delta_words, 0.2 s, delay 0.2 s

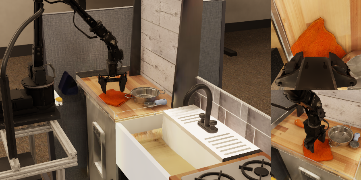R -73 505 1279, 0 100 1, 97 0 24, 50. Camera 543, 0 37 93, 100 -1 0

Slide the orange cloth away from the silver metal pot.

R down 12 tipaway 0
